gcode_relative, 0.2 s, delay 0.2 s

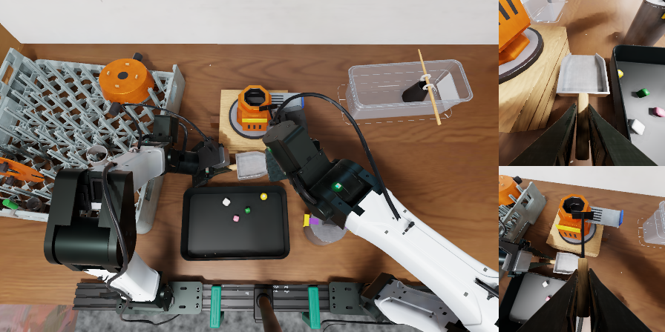R 311 -30 204, 64 17 -75, 22 -97 -3, 13. L 320 99 48, 10 -82 -57, -99 -12 0, 14. Camera 64 35 789, 33 1 -94, 1 -100 0

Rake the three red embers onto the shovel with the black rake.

T1 G91 G1 X-0.6 Y-0.3 Z-1.1 A-0.2 B0.3 C-0.1 S0.0
T2 G91 G1 X0.0 Y0.0 Z0.0 A0.0 B0.0 C0.0 S0.0
